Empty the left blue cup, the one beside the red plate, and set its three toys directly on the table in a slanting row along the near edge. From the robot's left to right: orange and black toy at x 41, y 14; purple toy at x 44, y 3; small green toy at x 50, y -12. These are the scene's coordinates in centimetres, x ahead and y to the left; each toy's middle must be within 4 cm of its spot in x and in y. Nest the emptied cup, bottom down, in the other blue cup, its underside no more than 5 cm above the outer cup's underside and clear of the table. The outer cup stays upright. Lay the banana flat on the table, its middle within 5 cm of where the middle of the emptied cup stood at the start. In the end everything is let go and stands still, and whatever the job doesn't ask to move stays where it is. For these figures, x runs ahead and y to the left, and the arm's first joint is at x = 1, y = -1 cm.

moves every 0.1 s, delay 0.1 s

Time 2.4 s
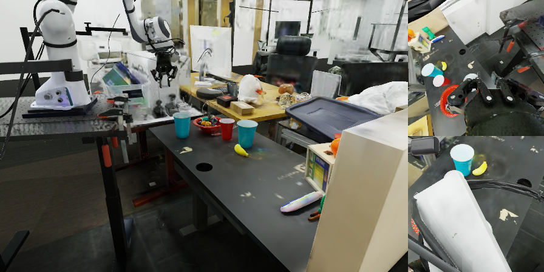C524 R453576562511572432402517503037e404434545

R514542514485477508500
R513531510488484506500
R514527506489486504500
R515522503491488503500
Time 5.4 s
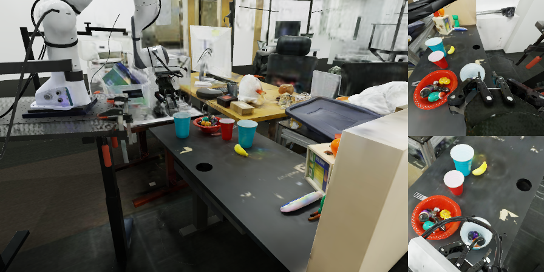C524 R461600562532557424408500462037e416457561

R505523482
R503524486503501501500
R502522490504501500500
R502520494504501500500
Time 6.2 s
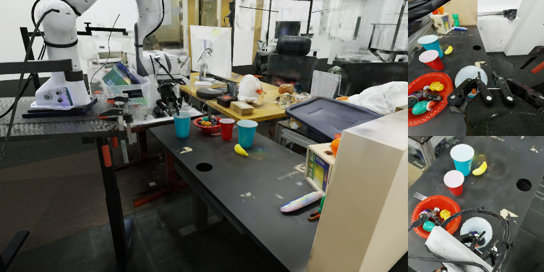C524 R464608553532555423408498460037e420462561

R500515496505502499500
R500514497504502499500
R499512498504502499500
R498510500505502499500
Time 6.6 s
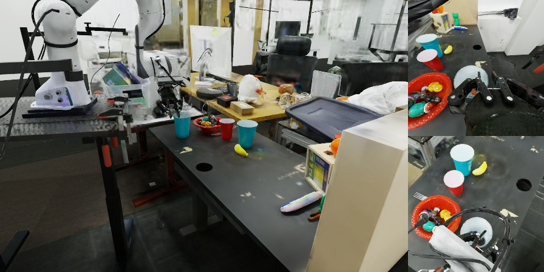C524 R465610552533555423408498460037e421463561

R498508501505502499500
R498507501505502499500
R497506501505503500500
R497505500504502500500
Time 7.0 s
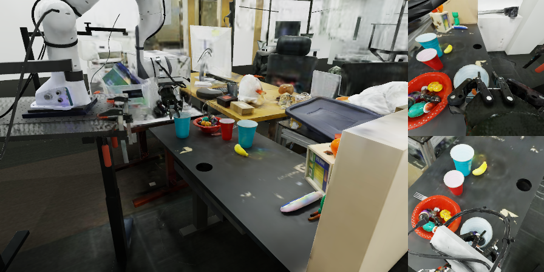C524 R465611552533556424408499460037e421464561

R497503499502502500463
R497501500501501500463
R496500500500500500466
R496500501500500500476
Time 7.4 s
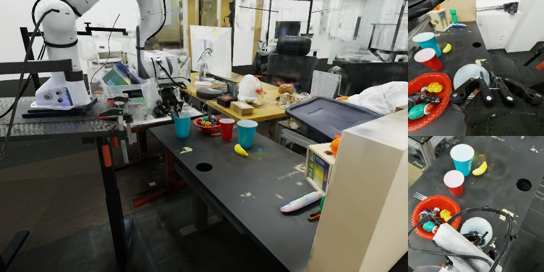C524 R465612552531557424408501462019e422464560

R497499501500500500486
R498499500500500500492
R498499500500500501492
R499499500500500501492
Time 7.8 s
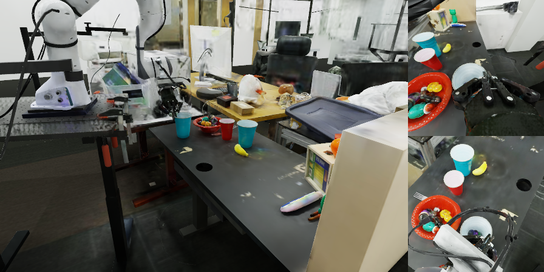C524 R465612552531558425407501462008e422464560

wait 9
R502491498
R504482496501499501492
R513478489509499504492
R522474482516498506492
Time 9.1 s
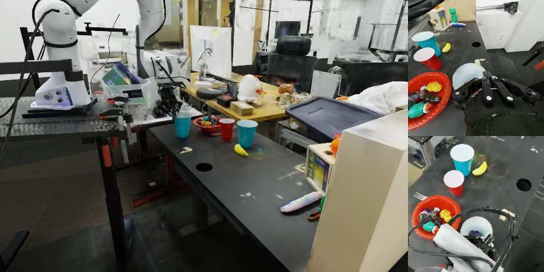C524 R464612552531559425408500462008e422462558

R530476475522498508493
R533477469525498509493
R532482468525498510493
R530488470525498510493
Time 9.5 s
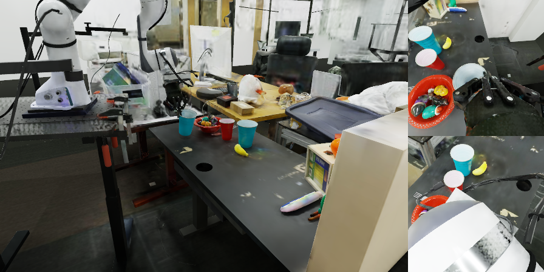C524 R473607545524578443408499461007e424451542

R528495473525497509493
R527501476525497509493
R526507477524497509493
R526511478524498510493
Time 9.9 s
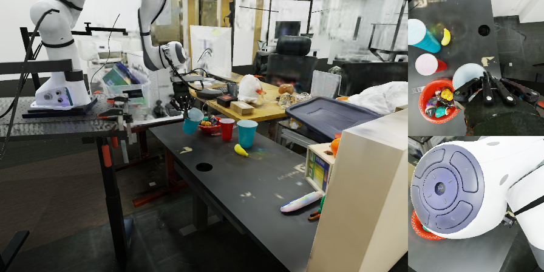C524 R480607538516592463409500458007e425447526

R525516481524499511493
R526522484525499511493
R527529488526499511493
R527534489526499511493
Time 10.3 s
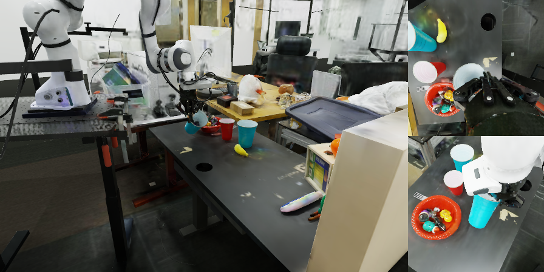C524 R485609530505599486410499457007e428450509

R526537491527500511493
R525539493527500511493
R522540495526500512493
R520539497525501512493
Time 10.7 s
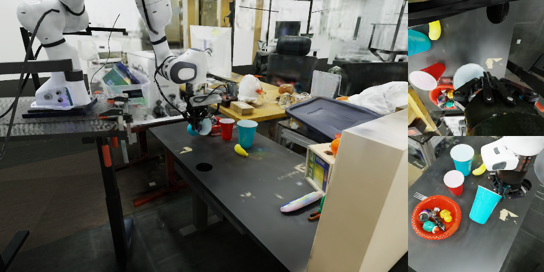C524 R490617525493599514411500455007e429464484

R516536501523501511493
R514533503520501510493
R511529505517501509493
R509524505515501508493
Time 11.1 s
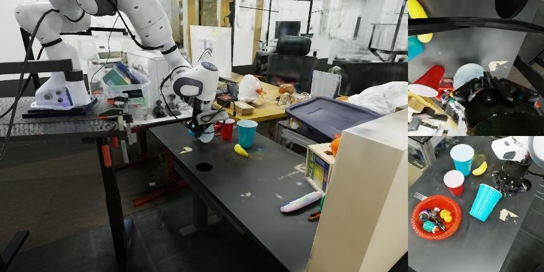C524 R492624523485594532411501455007e427477471

R507518506514501508493
R505513505513501508493
R503509505512500508493
R502508506512500507493
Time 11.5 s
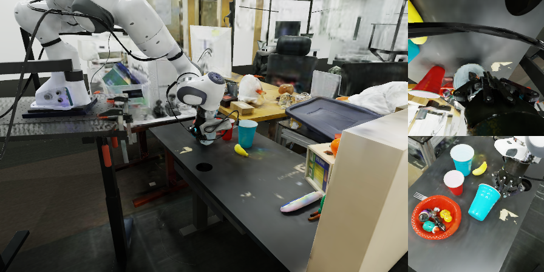C524 R494626524480588543410501456007e426487466

R500507508512500507493
R499508509512501508493
R498508510512501508493
R497508510512501508493
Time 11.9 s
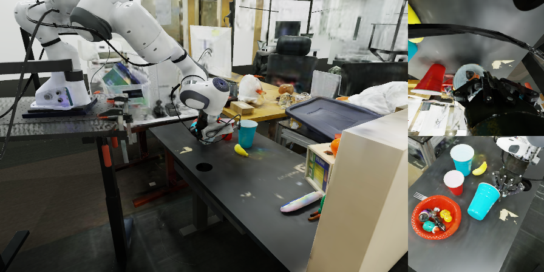C524 R494626525476582552410501456007e425492464

R497507511513500508493
R496507512513500508493
R496506513513500508493
R495506514513501508493
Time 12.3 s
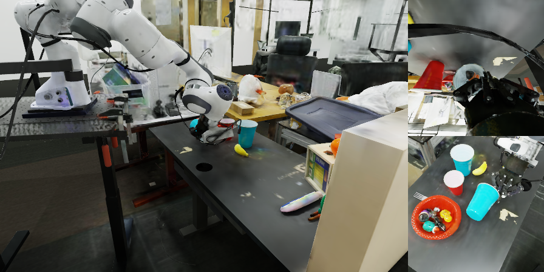C524 R493625527471575560410501455007e424497463

R494506515513501508493
R493506516513501508493e506523510
R493505517513500508493e507521511
R492505517512500508493
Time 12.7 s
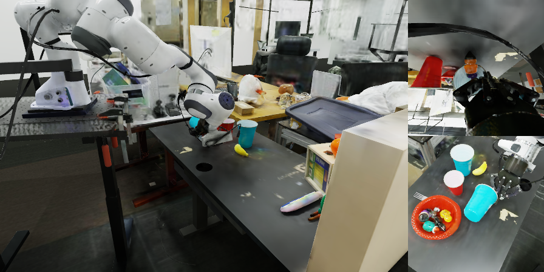C524 R491624530468566568410501456007e424502463

R492506517510499507493
R491506519510499507493
R493507515507499506493
R494506514507499506493e511510516
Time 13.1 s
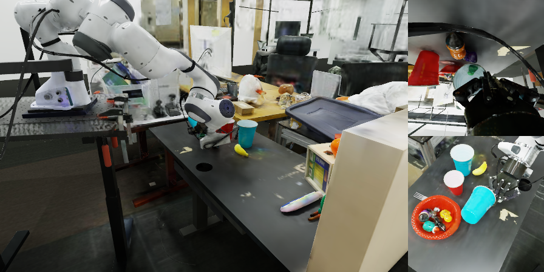C524 R489623535465557575410502456007e424506464

R494505513507499506493e512508517
R494505511506499506493
R494504508506498506493
R493502506507498506493
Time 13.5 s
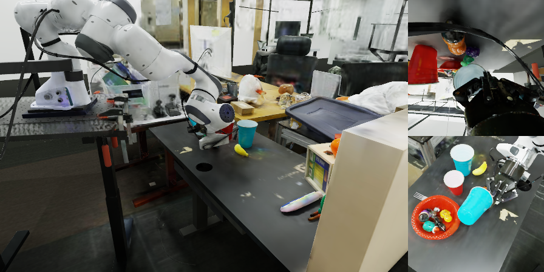C524 R489621538464551578410502457007e425507465

R494502504507499506493
R495503503507499506493e511509517
R496506503505499505493e511507517
R496509502503499504493
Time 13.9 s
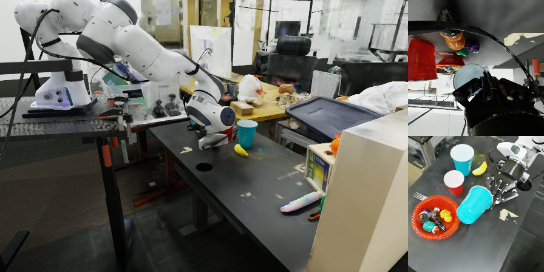C524 R488618539463544581410502457007e426508466

R496510501500498503493
R496510500500498503493
R495510500500498503493
R495510499500498503493
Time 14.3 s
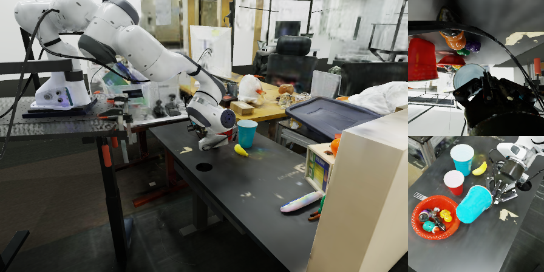C524 R488618540462543582409502458007e427508467

R496509500500498502493
R498506501
R500503501
hold
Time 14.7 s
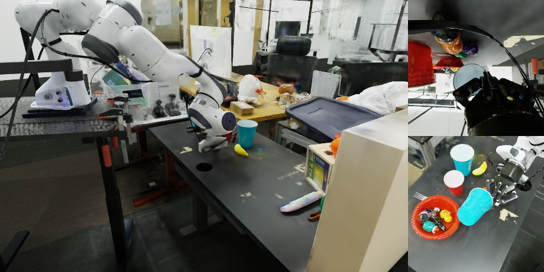C524 R487620540460542581410500456007e428509469

hold
hold
hold
hold
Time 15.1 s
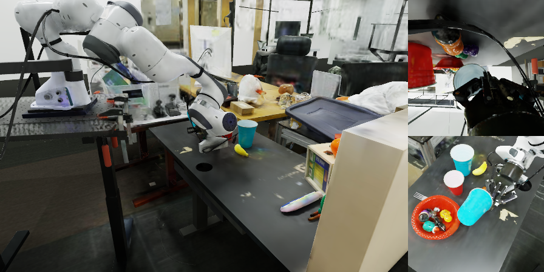C524 R487621539460542581410500456007e429508470

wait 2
R500489500496501499493
R501480500493501497493
R503466500486501493493
R504455498480501491493
R504449495474500490493
R501448492470499489493
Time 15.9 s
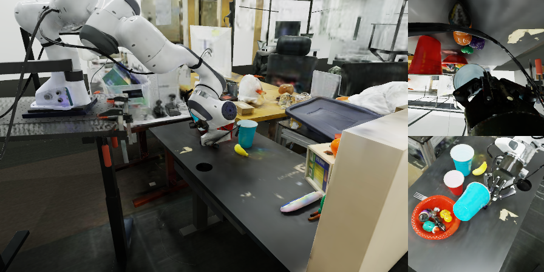C524 R492614540465550579409503458007e428499468

R501453490468499489493
R501457489468499489493
R503462488468499488493
R507465488468500488493
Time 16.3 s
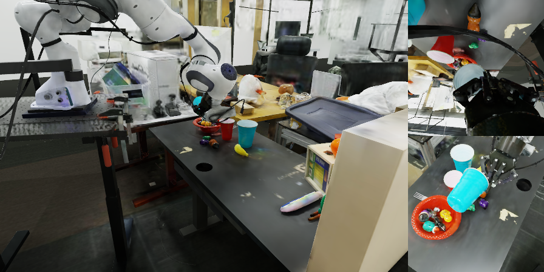C524 R497601539472571564410503458007e427477471

R511468487468500487493
R514470486468501487493
R517472485469501486493
R519473484469501486493
